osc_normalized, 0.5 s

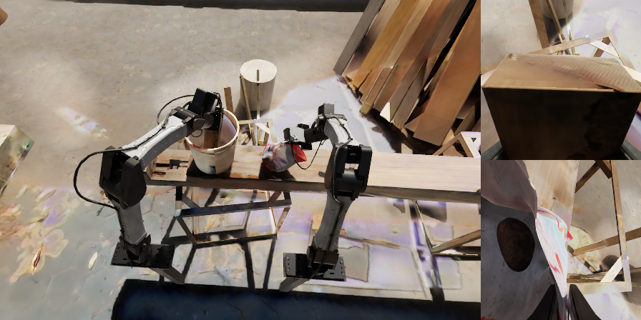R 461 -212 113, 21 68 -70, 89 16 43, 10. L 476 91 210, 69 -15 -71, -18 -98 4, 56. Camera -166 -48 925, 54 3 -84, 6 -100 1

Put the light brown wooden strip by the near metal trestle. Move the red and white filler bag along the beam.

[-0.021, -0.056, 0.002, -0.011, 0.016, -0.248, 1.00, -0.042, 0.023, 0.392, 0.009, -0.123, 0.034, 0.69]
